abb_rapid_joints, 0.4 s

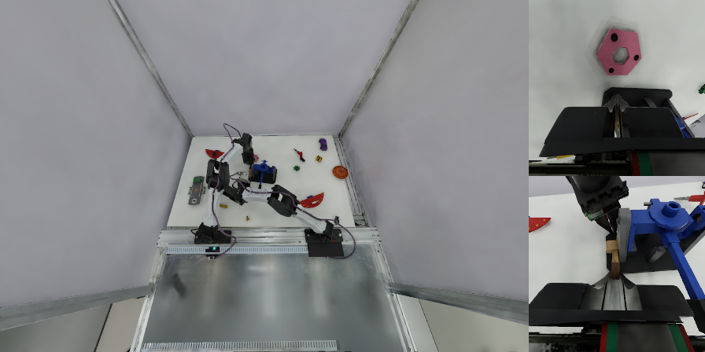R joints 67 146 111 -30 72 63, 344 120 38, 93 -25 -28, -26 -97 1, 16. L joints -19 141 121 -53 8 -27, 473 96 27, 23 -23 -95, 8 -96 25, 0. Camera -146 2 970, 49 1 -87, -1 -100 -2
T_ROB_R: MoveAbsJ [67.1,145.8,111.1,-30.3,72.2,62.9], vmax, fine, tool0;
T_ROB_R: g_MoveTo 15.5;
T_ROB_L: MoveAbsJ [-19.3,141.1,120.9,-52.8,7.9,-26.6], vmax, fine, tool0;
T_ROB_L: g_MoveTo 0.0;

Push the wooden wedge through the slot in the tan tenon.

T_ROB_R: MoveAbsJ [66.3,145.7,110.5,-28.0,71.8,60.5], vmax, fine, tool0;
T_ROB_R: g_MoveTo 0.0;
T_ROB_L: MoveAbsJ [-19.3,141.6,119.8,-51.7,8.2,-26.5], vmax, fine, tool0;
